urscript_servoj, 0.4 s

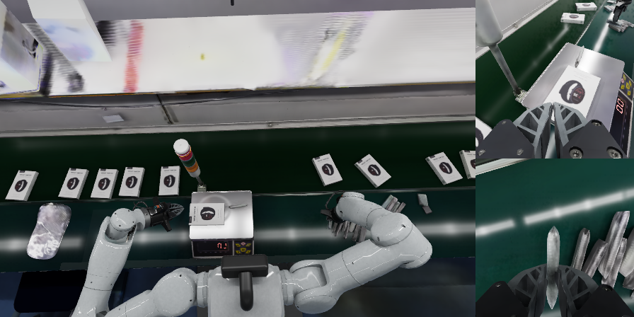R joints -117 45 63 -114 146 26 -6, 255 -427 65, 0 0 -100, -27 -96 0, 11. L joints -9 25 7 -127 -51 27 -59, 293 255 239, 35 -65 -67, -88 -47 0, 0. Camera 50 6 1267, 41 0 -91, -3 -100 -2
servoj([-2.0504, 0.7928, 1.0932, -1.9877, 2.5521, 0.4536, -0.1016]) # right
rq_move(221) # right
servoj([-0.1504, 0.4405, 0.1297, -2.2214, -0.8983, 0.4637, -1.0290]) # left
rq_move(255) # left

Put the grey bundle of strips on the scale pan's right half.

servoj([-1.9887, 0.8335, 1.0635, -2.0086, 2.5626, 0.4891, -0.0838]) # right
rq_move(255) # right
